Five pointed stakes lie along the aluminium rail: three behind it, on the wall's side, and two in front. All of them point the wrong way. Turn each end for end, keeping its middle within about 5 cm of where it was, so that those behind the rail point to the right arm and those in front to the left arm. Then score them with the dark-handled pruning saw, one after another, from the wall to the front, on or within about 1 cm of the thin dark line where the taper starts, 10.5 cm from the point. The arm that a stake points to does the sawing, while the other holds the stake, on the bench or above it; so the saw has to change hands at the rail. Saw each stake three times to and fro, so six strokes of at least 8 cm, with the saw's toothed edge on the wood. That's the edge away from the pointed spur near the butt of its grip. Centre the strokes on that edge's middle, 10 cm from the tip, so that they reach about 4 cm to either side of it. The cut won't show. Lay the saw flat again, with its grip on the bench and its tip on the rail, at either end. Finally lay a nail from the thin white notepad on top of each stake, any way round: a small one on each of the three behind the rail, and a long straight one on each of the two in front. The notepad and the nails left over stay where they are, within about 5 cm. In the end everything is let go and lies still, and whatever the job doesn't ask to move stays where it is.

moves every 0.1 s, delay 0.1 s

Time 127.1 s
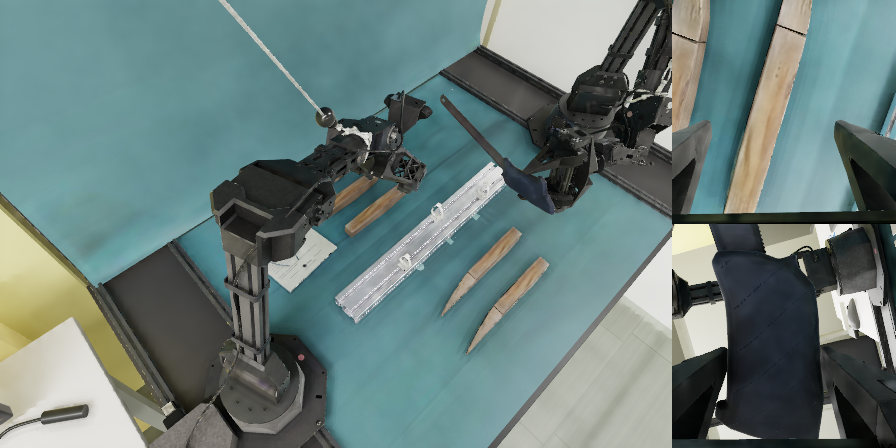C556 R576643374405504469512596476047 L523672399519594530588498453064

L506471502511486485500
L507473501510487484500
L508474500510487484500
L512477494509488483500
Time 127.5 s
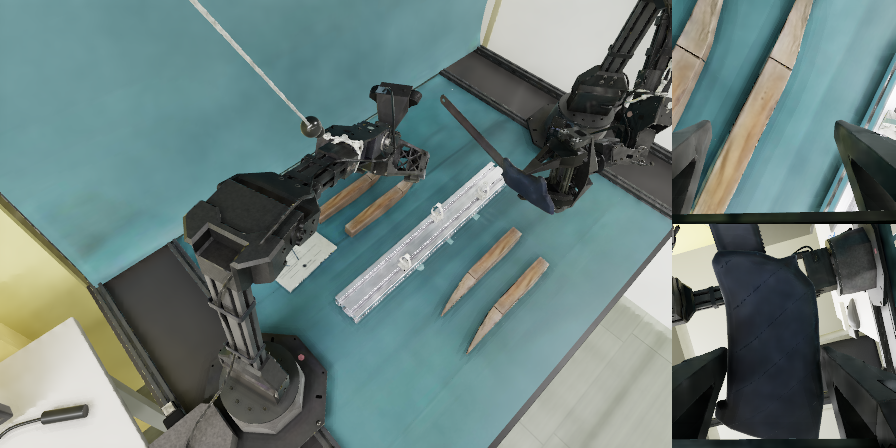C556 R576643374405504469512596476047 L525664400527585545594486469064

L516481489508489482500
L521485484506490481500
L522488482505491480500
L523490480504492479500
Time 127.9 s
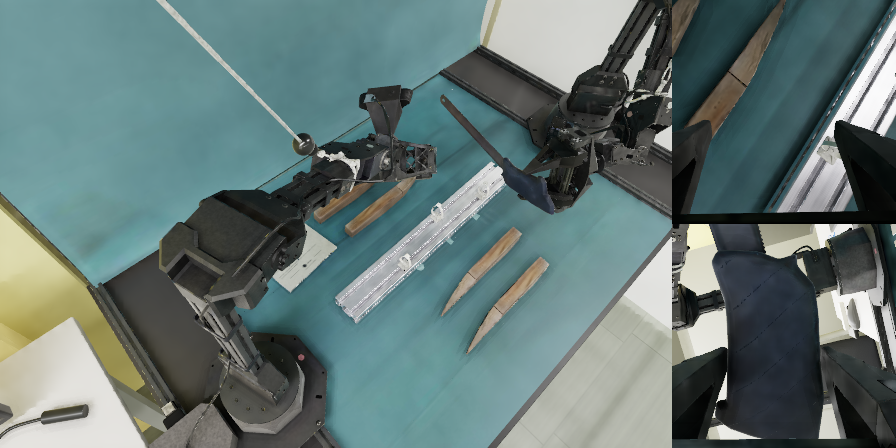C556 R576643374405504469512596476047 L530658396537574556593467482064

L523489480503493479500
L523490480502494479500
L523491480501495478500
L523491480500495478500
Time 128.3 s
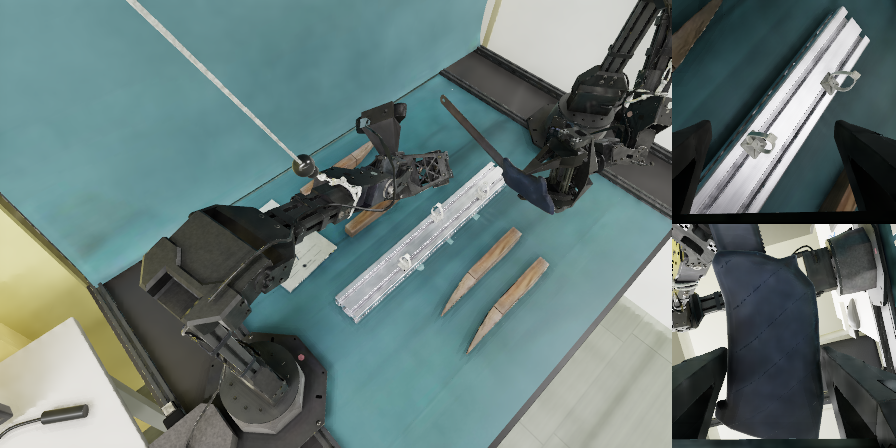C556 R576643374405504469512596476047 L538655389549562562583445490064

L522491480499495478500
L521491480498497478500
L521491480498499478500
L522491480499501480500
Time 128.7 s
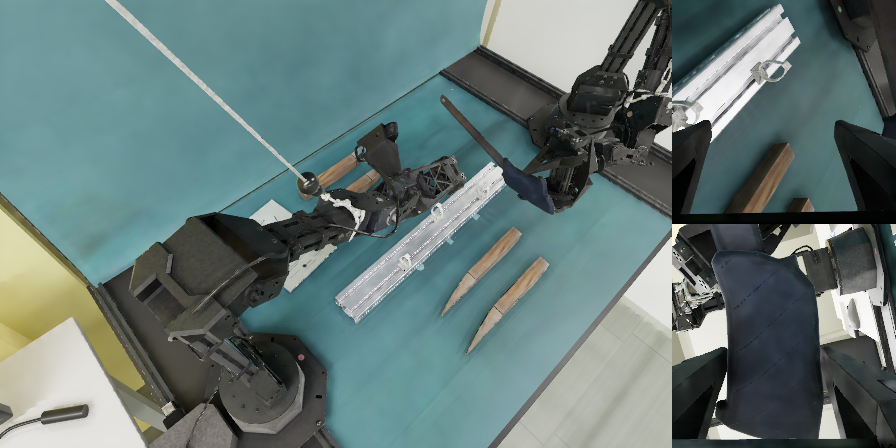C556 R576643374405504469512596476047 L545652382559548565564423500064

L523492479498501480500
L522492479497501479500
L521494480495500479500
L521496482494501480500
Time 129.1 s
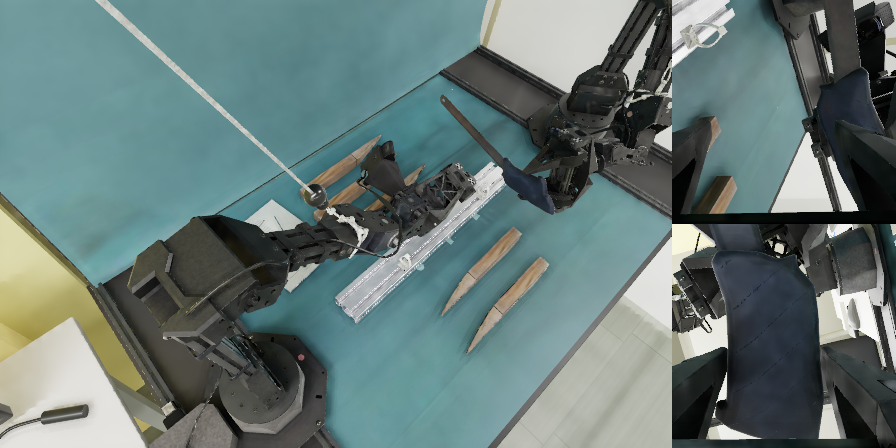C556 R576643374405504469512596476047 L553648375569534563541409503064

L521497482493501480500
L521499491493500480500
L520501499494499482500
L514502503496499488500
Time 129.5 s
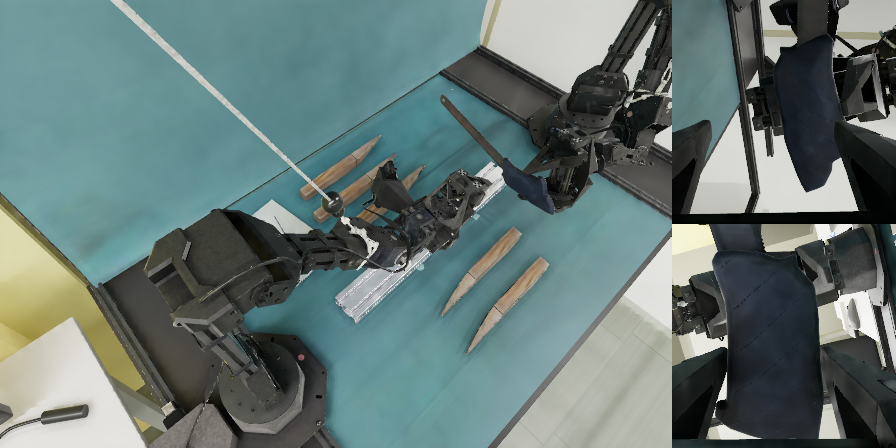C556 R576643374405504469512596476047 L560646371576521562517402513064

L513500506497500490500
L513498507498500491500
L512498507499500492500
L511497507499499493500
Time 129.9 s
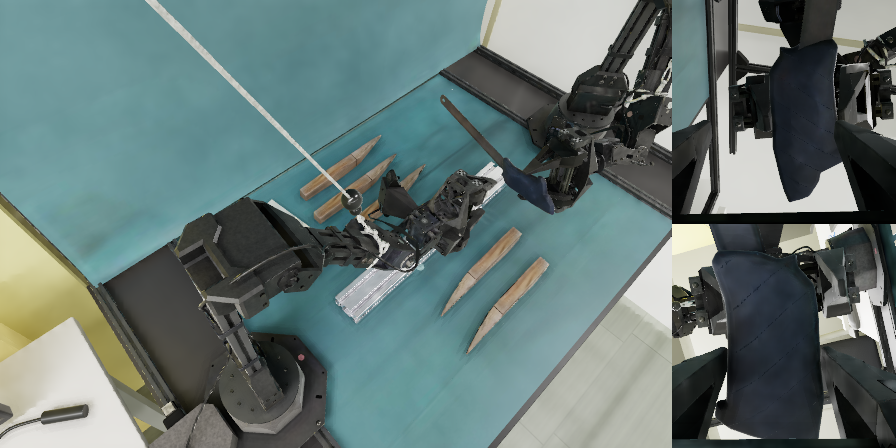C556 R576643374405504469512596476047 L563647372577515562504402519064

L510497507499499493500
L510498506499500493500
L510497506499500493500
L509497504500500495500
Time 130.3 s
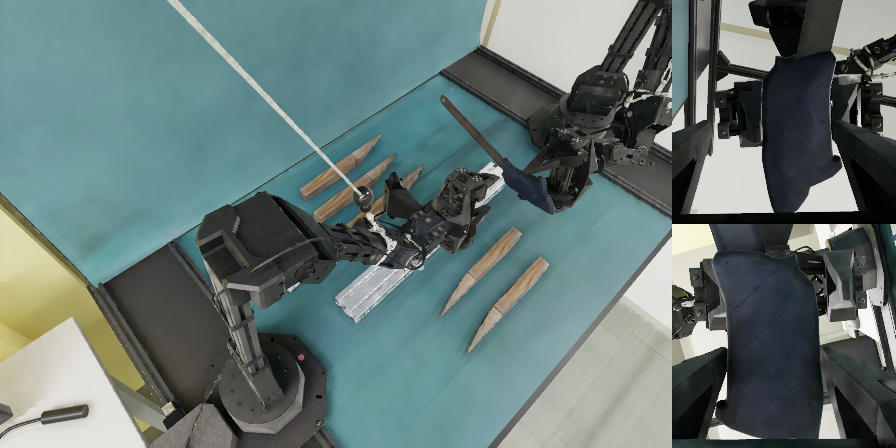C556 R576643374405504469512596476047 L565647374577511563496402522064

L506497503501500497500
L504497501
L504497500
L504498500
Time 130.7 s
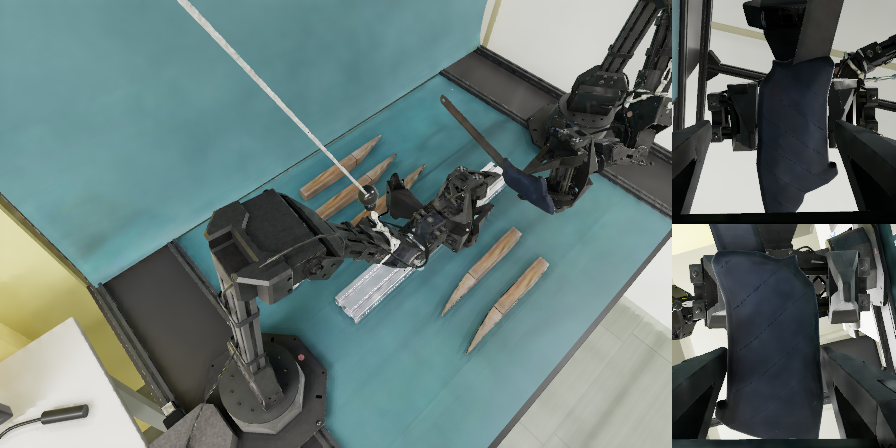C556 R576643374405504469512596476047 L566647375577509563493403522064

L504498500
L503498500
hold
hold
